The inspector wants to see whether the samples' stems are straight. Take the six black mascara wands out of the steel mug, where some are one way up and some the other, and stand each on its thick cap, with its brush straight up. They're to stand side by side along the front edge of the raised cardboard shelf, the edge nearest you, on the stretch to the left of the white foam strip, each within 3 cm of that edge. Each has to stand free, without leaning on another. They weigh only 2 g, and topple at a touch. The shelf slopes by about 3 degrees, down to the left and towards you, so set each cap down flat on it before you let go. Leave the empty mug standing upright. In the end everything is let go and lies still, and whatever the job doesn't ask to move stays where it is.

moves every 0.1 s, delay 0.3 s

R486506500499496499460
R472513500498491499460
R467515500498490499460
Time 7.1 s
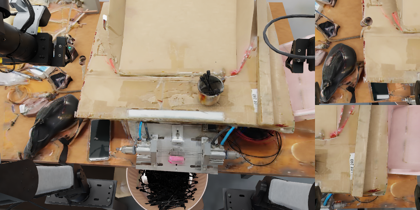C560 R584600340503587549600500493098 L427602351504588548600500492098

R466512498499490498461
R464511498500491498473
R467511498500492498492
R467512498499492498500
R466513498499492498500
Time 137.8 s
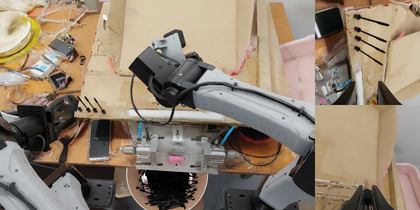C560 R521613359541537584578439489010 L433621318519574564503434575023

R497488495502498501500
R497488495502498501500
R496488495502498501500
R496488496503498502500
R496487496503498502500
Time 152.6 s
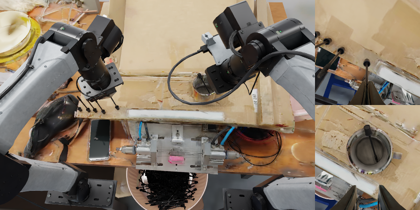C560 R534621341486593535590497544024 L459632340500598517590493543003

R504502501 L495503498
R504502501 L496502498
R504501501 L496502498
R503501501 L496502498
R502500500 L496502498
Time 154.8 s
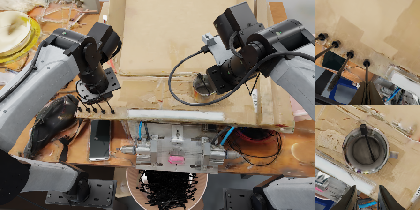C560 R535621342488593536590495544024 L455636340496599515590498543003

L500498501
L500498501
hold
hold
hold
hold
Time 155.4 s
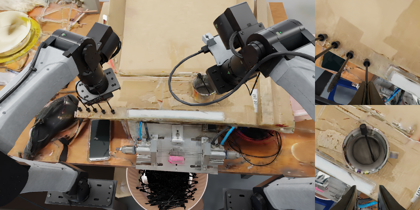C560 R535621342488592536590495544024 L455636340496599516590497543003

hold
L500500500500500500520
L500500500500500500520
L500500500500500500513
hold
hold
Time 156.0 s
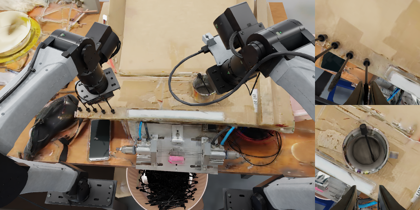C560 R535621342488592536590495544024 L455636340496599516590496543015

hold
R494507511499495498500 L500498500
R488513522499490496500 L501496500502500499500
R483519532498486494500 L501493500503500498500
R480520536498484494500 L500490500504500498500
R479515538500483495500 L500487500505500498500
R479512537501483496500 L501484501506500497500
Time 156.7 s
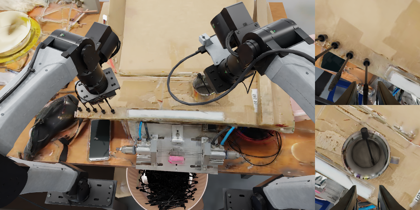C560 R534624345489593534587493548024 L455635340497598517590495543022

R484506527501487498500 L501486501505500498500
R489501516501492499500 L501480502507500497500
R492496510502496501500 L501474503508500496500
R493495509502498502500 L502475503508500496500
R493497508 L502475503508500496500
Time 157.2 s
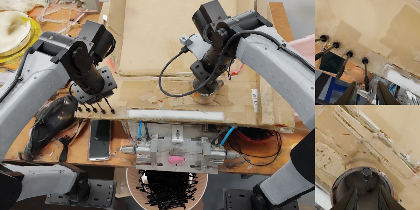C560 R529632356491595530577488563024 L455631339499597523590491542022

R493497508 L502477502506500497500
R493497507 L502477502506500497500
R493497507 L502479502506500497500
R493497507 L502481501506500497500
R493497507 L502482501505500497500
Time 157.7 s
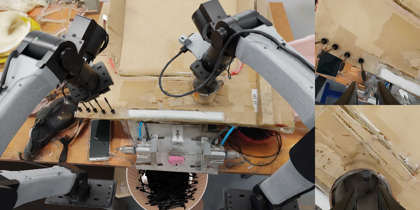C560 R528631356491595530576487564024 L455625339503595531590484541022

R493497507 L502482501505500497500
R493497507 L502482501505500498500
R494498506 L502484501504500498500
R496500503 L502487501503500498500
R497500502 L503490501
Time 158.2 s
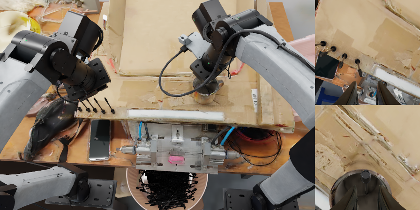C560 R528631357490595531576487564024 L455621339505593537589479540022

R497500501 L503491501
R497500501 L503491501
R497500501 L503491501
R497500501 L503491501
R498500501 L503491501
R498500501 L502494501
R498500501 L501497501
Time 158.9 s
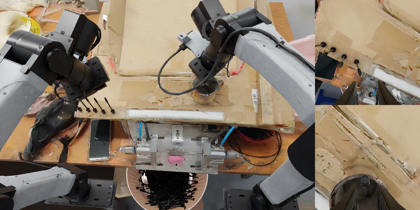C560 R527631358490594531576487564024 L455619339506592538589478540022

R498500501
R498500501
R498500501
R498500501
hold
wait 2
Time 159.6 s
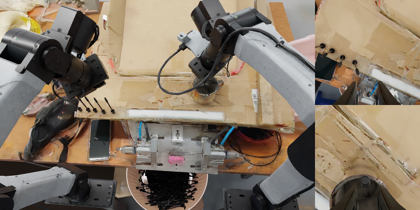C560 R527631358489594531576487564024 L455617340507591540589476539022

hold
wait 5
R499503500499500499500
R498505501
R498508501498500499500
R499508501498500499500
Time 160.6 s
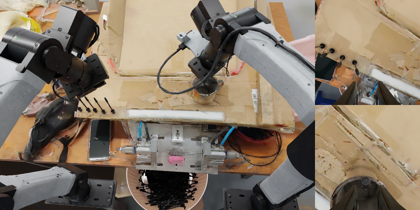C560 R527631358489594531575488564024 L455617340507592540589476539022

R500508502498500499500
R500507501
R499505501498500499500
R499503500
R500503499
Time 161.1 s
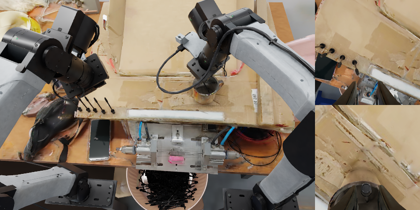C560 R526633359490595529575488565024 L455617340507592540589476539022

R501502497
R501501497
R501501497
R501501497
R501501497
R501501497
R501501497
R501501498
hold
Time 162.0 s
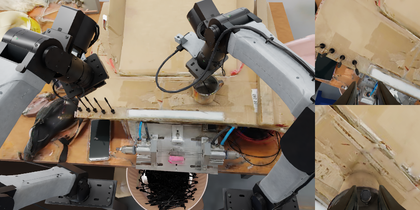C560 R526634360490595528575489565024 L455617340507592540589476540022

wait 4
R500500499500500500483
R500500499500500500483
R500500499500500500493
hold
hold
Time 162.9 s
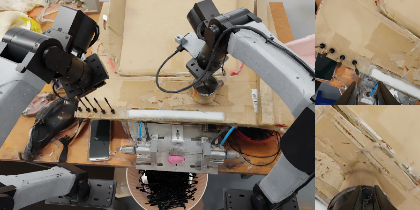C560 R526634359491596528575489565012 L455617340507592540589476540022

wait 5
R501498498
R500495497501500501500
R500492497503500501500
R500489496505500501500
R500484496508500502500
R499480496510500502500
R496477496512499502500
R493475496513499501500
R492471495514498499500
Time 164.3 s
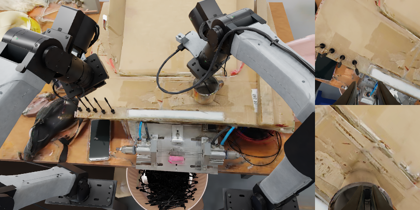C560 R526632359489594531575488565010 L455617340507592540589476540022

R493467495514499498500
R494455491515499494500
R495442489517499490500
R498449495515501493500
R502463502513503497500
